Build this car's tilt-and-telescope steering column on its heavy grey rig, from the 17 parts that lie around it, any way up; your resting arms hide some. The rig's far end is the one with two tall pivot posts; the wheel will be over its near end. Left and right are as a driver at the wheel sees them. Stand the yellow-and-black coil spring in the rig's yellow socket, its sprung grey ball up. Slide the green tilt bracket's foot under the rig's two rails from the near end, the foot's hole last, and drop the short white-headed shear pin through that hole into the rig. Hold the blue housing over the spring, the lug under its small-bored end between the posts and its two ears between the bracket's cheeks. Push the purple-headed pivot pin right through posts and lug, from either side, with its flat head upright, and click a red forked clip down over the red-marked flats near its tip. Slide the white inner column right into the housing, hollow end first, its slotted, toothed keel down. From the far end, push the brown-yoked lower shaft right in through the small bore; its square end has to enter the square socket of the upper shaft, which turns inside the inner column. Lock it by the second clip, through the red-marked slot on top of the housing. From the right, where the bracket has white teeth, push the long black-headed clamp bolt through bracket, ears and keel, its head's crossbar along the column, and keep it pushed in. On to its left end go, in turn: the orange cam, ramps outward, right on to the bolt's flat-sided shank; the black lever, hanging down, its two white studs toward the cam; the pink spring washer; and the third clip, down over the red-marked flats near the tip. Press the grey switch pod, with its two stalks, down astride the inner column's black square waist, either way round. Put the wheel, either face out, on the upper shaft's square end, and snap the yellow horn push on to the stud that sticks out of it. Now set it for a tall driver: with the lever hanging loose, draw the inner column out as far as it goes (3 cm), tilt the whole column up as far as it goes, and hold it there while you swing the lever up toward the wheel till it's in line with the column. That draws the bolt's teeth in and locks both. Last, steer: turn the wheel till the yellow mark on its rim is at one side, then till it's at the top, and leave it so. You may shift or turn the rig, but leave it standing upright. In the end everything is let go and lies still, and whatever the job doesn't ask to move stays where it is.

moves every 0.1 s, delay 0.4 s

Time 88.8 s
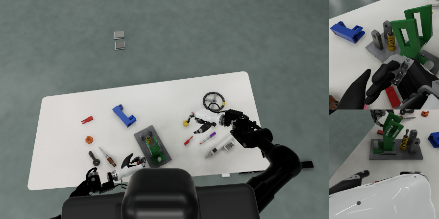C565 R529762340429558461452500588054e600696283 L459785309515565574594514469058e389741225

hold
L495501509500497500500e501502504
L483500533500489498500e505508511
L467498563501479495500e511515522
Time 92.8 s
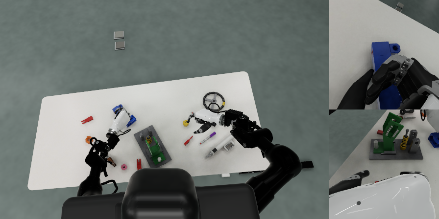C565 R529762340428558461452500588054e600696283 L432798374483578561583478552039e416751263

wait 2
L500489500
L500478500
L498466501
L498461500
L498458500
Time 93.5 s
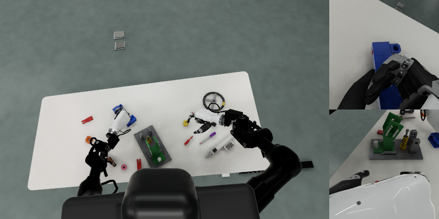C565 R529762340428558461452500588054e600696283 L432798373483578560583478552037e416751262

L498458500
L497475500
L498491501
L498499500
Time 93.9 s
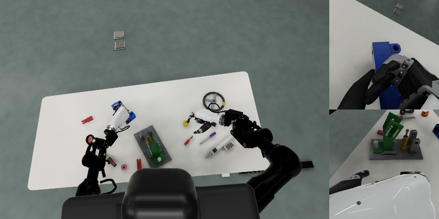C565 R529762340428558461452500588054e600696283 L433782374484578560583478552037e414751260

L498499500
L498499500
L498499500
hold
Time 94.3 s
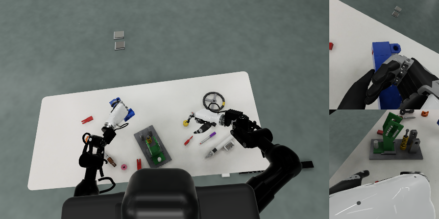C565 R529762340428558461452500588054e600696283 L432776374483578560583478551037e413751260

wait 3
Le500500500
L499500500500501502490e499499501
L498501501500501505490e498499501
L498502501501502508490e498498502
L497501502501502510490e497498502
L495501502501503512490e496497503
L493500502501504515490e495496503
L492501502501504517490e494496503
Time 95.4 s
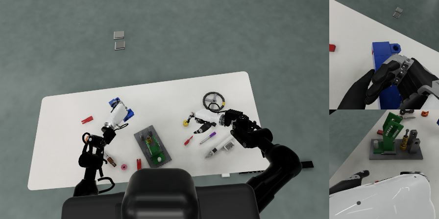C565 R529762340428558461452500588054e600696283 L431777373479576561585483550037e412751260

L491500503501504518490e493495504
L489498503502504520490e492494504
L487497504502505523490e492494504
L486495504502505524490e492493505
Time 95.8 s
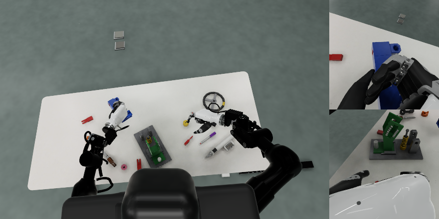C565 R529762340428558461452500588054e600696283 L429778374466570563589501546037e410749261

L485493505503506525490e491493505
L483490506503506527490e490492504
L483488506504506528490e490491505
L483486506504506530490e490491504
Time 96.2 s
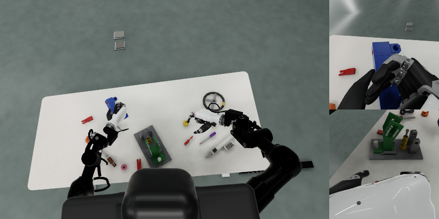C565 R529762340428558461452500588054e600696283 L424778375451554568587529540037e407747263

L483483506505506531490e490491505
L484480507505506531490e489490505
L486478507505507532490e489489505
L487475507506507533490e489489504
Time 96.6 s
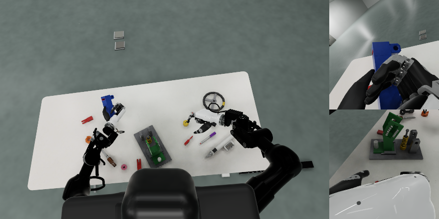C565 R529762340428558461452500588055e600696283 L418774377440527576571561535037e403744265

L489474506507507534490e489488504
L492473506507508535490e489488504
L495471505508508534490e489487504
L499472504508508534490e489487503
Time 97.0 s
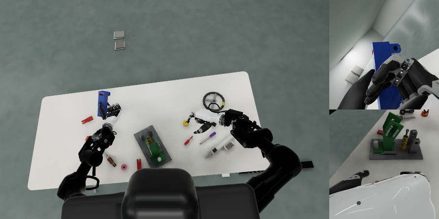C565 R529762340428558461452500588055e600696283 L413766380445492583540585535037e399740266

L502471503508508535490e490487503
L505473501508508535490e489486503
L508475499509509534490e489486502
L511477498509510534490e489486501
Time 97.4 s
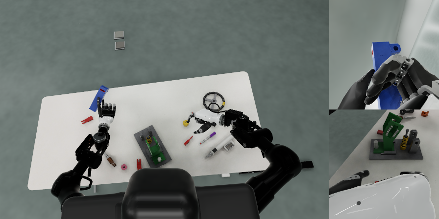C565 R529762340428558461452500588055e600696283 L412755381469459586499590543037e395735267

L514482495509510534490e490486501
L515487493508510534490e490486501
L516490491508511533490e490486500
L518493489508512532490e491486500
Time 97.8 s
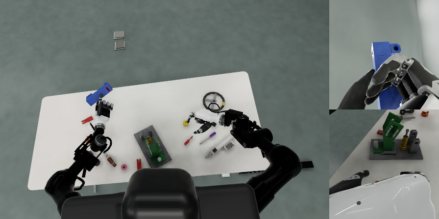C565 R529762340428558461452500588055e600696283 L417746381508442581463574557037e390730268

L518499487508512531490e491486500
L517504485508512530490e492486499
L515507483507512529490e492486499
L513511481507512528490e492486498
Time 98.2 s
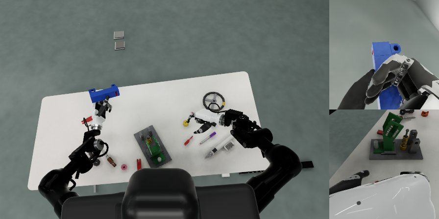C565 R529762340428558461452500588055e600696283 L426743376550447569446543572037e387725268

L511514479506513527490e493487498
L508517478505513526490e493487497
L505520477505513524490e494488497
L503522476505513523490e494489497
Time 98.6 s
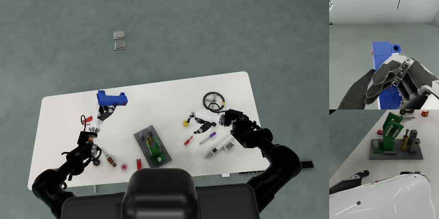C565 R529762340428558461452500588055e600696283 L435748368581470551450511586037e383719268

L500522476504513522490e494489497
L497522476503512521490e495489497
L495522476502511519490e495489497
L494522476502511517490e496491497
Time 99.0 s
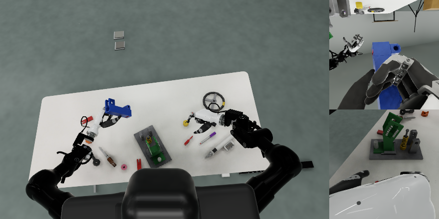C565 R529762340428558461452500588055e600696283 L439758356595500531469490595037e381715267

L492521477502511516490e496492497
L491519478501510515490e496492497
L490517480501509514490e497492497
L490516481501509512490e497493497
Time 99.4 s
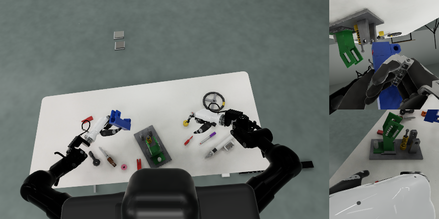C565 R529762340428558461452500588055e600696283 L438769345595527514491482598037e379711265

L490514483501508510490e498495498
L490512485500506508490e498495498
L491509488500505507490e498496498
L493506491501504506490e499496498
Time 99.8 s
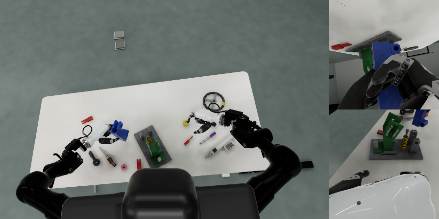C565 R529762340428558461452500588055e600696283 L434778335589546500510481598037e377708264

L495505494500503504490e499497499
L497502497500502502490e500499500
Le500499500
hold
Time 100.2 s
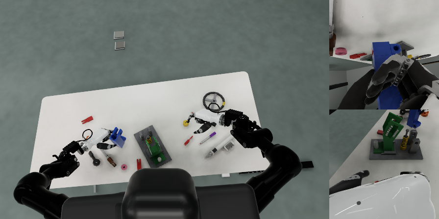C565 R529762340428558461452500588055e600696283 L431783329583555493519483597037e377706263

hold
hold
hold
hold
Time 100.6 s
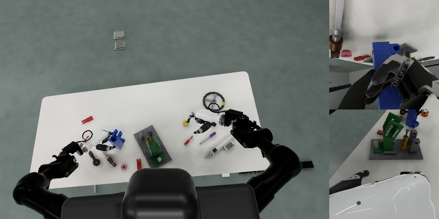C565 R529762340428558461452500588055e600696283 L431784329582556492521484596037e377706263

hold
L500502500
L500503500
L501505499
L502505499
L502505499
L502505499499501500490
L502505499
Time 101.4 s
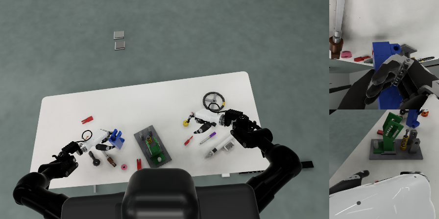C565 R529762340428558461452500588055e600696283 L430784329582557492521483596037e377706263

L503505499
L503505499e500509497
L502505499499501499490e500509496
L500509496
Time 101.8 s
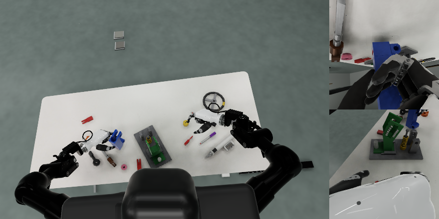C565 R529762340428558461452500588055e600696283 L430786329582557491522483596037e377708264

L502507497
L503503499
L502503499
L502502500
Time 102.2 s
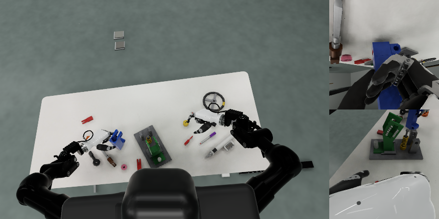C565 R529762340428558461452500588055e600696283 L430788329582557490523484596037e377710263

L502502500
L502502500
L502503500
L502503500e500506496
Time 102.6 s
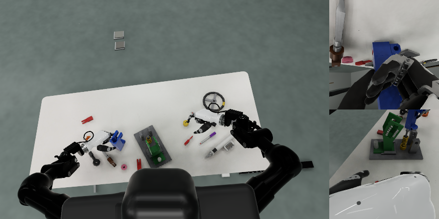C565 R529762340428558461452500588055e600696283 L430789329582557490523484596037e378711263

L501503499e500507495
L500505496
L500503498
L500503498
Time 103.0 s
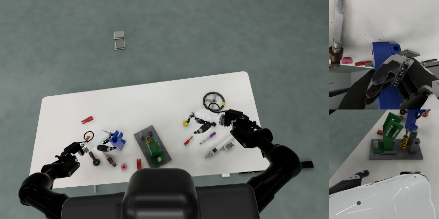C565 R529762340428558461452500588055e600696283 L431788330582556490523483596037e378711263

L500503498
L500500500
hold
hold
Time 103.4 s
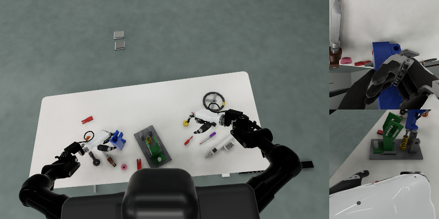C565 R529762340428558461452500588055e600696283 L431789329582556490523483596037e378713262

hold
L500500500501500500528
L500500500501500500528
L500500500500500500519
L500500500500500500506
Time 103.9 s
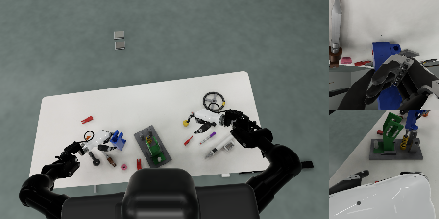C565 R529762340428558461452500588055e600696283 L431789329582556490523484596037e378712262

hold
hold
hold
hold
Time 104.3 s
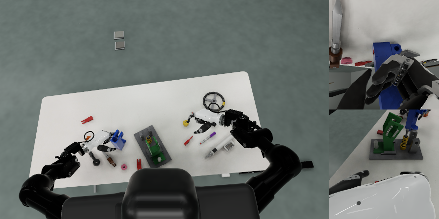C565 R529762340428558461452500588055e600696283 L431789329582556490523484596055e378712262

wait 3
L495492501
L490484501
L485476503501500500505
L483472503501500500505
L489482503
L496493502
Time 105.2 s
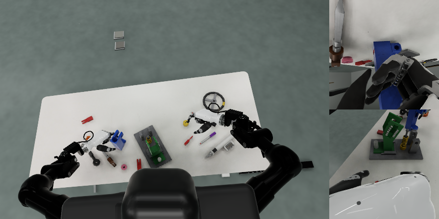C565 R529762340428558461452500588055e600696283 L429787329582556490523484596056e377711261

hold
hold
L499499500499499499500e499500498
L496499501499496498500e498502494
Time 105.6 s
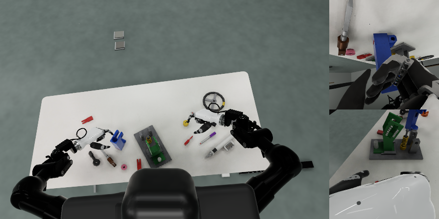C565 R529762340428558461452500588055e600696283 L425780330582556490523483596058e375706259

L492501501499491497500e497504489
L486502500498487496500e495505483
L480502498498484495500e494505478
L473504496497481495500e494504474
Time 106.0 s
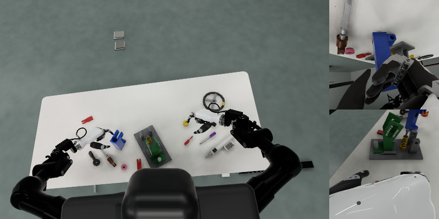C565 R529762340428558461452500588055e600696283 L424779330583555492521483596058e375707258

L466504494496479495500e494502471
L461504491495478496500e495499470
L457504488495478498500e496496469
L455503485494479499500e497492470
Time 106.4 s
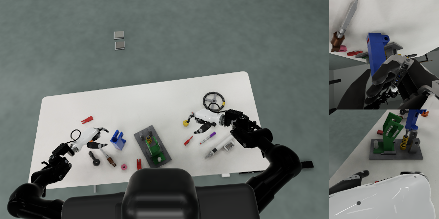C565 R529762340428558461452500588055e600696283 L417777333586549511497482598058e373708250

L455503482493480499500e498489473
L458501482494481500500e498487476
L463501482494484501500e499486479
L468501482494487501500e500486483
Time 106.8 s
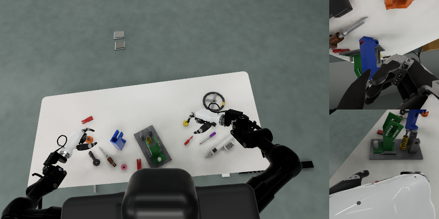C565 R529762340428558461452500588055e600696283 L403775333582546534469486594058e371707241

L474500483494489502500e500486487
L480500486495491502500e500488490
L486502489496494501500e500491494
L492503492497496500500e500495497
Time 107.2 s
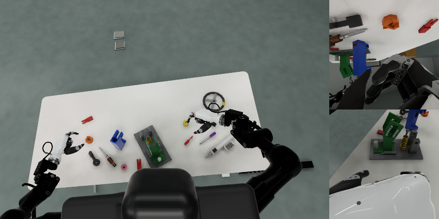C565 R529762340428558461452500588055e600696283 L384772328570548553444491582058e370702231

L497500497e500497499
hold
hold
hold
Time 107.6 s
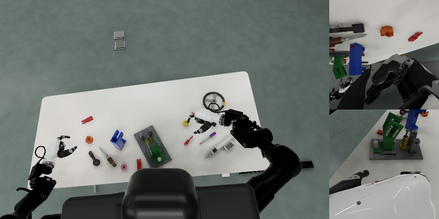C565 R529762340428558461452500588055e600696283 L378771325564552557436494577058e370699228

hold
L505505498e500505499
L520518494499500497500e502516496
L541531490498499494500e505532492
L559534488499498491500e509544487
L571528489501496488500e515551484
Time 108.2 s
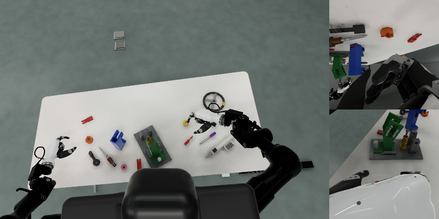C565 R529762340428558461452500588055e600696283 L378772324563553557436494577058e371701227

L572517491503494487500e521552482
L568503495505492486500e526549482
L556494498506490486500e527542484
L541489500505491488500e525532487
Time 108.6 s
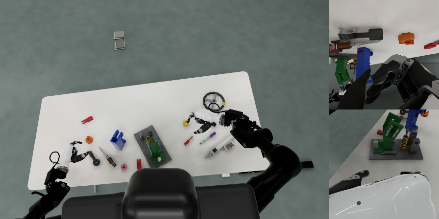C565 R529762340428558461452500588055e600696283 L398784320566548558434500575058e374713223

L524491500503494492500e517520491
L510496500501497496500e508508496
L503500500
hold
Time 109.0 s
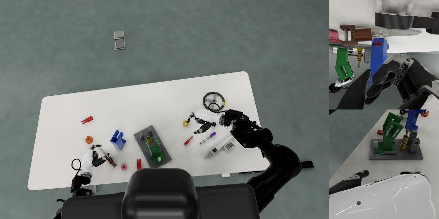C565 R529762340428558461452500588055e600696283 L420783318565533569426506567058e382729218

hold
hold
L504502504
L508505508
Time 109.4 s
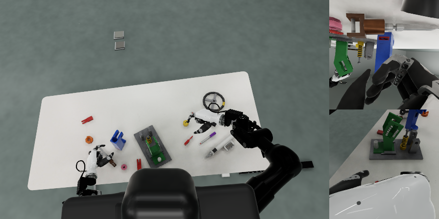C565 R529762340428558461452500588055e600696283 L423782318564530571424508565058e385733216

L509506511
L509505512e520521497
L507503509e522519492
L510508504
L509508507
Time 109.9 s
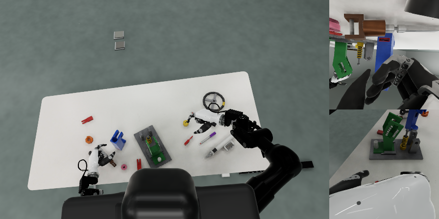C565 R529762340428558461452500588055e600696283 L425784320564530571424508565058e388736217

L509506510
L509504510e518515501
L508504510e520515499
L507506504500500498479
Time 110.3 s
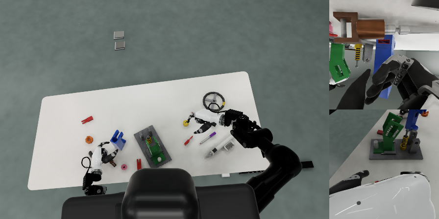C565 R529762340428558461452500588055e600696283 L428786324564530571424508565059e394742217

L502503501500500499479
L500501500500500500460
L500500500500500500462e505502498
L500500500500500500469e505502498
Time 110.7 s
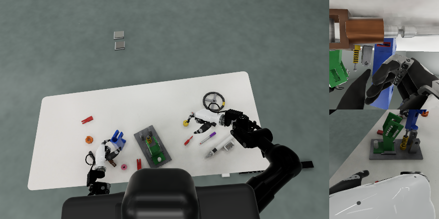C565 R529762340428558461452500588055e600696283 L431787327564530571424508565055e398746218

L501501500500500500469
L502501500500501500469
hold
hold
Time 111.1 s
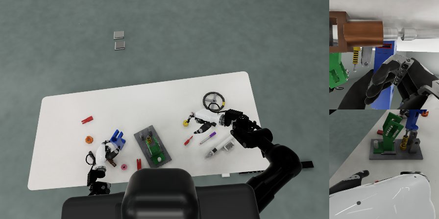C565 R529762340428558461452500588055e600696283 L431788327564530571424508565036e400747218

L500488500
L500476500
L499462501
L499457500
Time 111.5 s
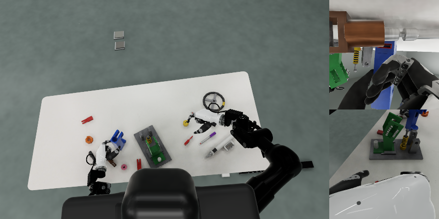C565 R529762340428558461452500588055e600696283 L431788327564530571425508565036e399747217

L500473501e498498498
L500491501e503502498
hold
hold
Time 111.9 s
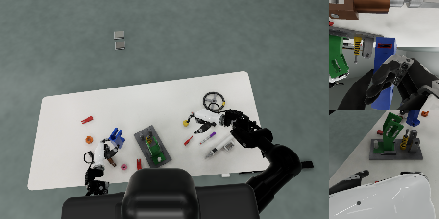C565 R529762340428558461452500588055e600696283 L431775327564530570424509565036e398745217

L500498501
L500498501
hold
hold
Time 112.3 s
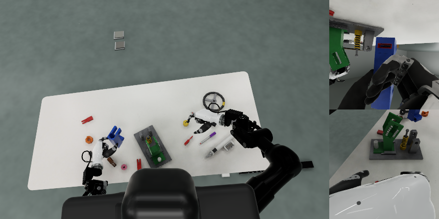C565 R529762340428558461452500588055e600696283 L431773327564530570425508565036e397745218

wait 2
L503496502501501500490e499500502
L511486509504507503490e495500510
L523471516507514507490e488498521
L531458521510520510490e482495532
L536448521513524514490e478490540
L539443517515526518490e476484545
L539442511517527522490e475478547
L535444505517527525490e476471547
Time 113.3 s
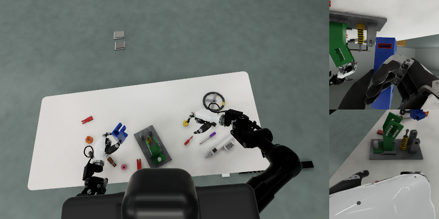C565 R529762340428558461452500588055e600696283 L440763332574530560438497578036e393743225

L528449500516525528490e478465544
L520455496516521529490e481461539
L512462494516517528490e484459531
L504468494514514527490e486459523
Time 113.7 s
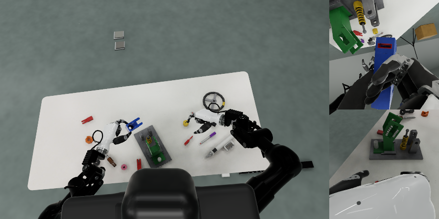C565 R529762340428558461452500588055e600696283 L457742335583543535478466592036e385736241

L497473496512510525490e489462517
L493478497510506521490e492468511
L493483498508504516490e495476506
L495489500505502509490e497485503
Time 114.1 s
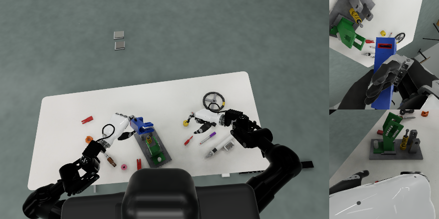C565 R529762340428558461452500588055e600696283 L464729331568569525521449583036e378722254

L496495501502500503490e498493501
L497498501
L498499501
hold
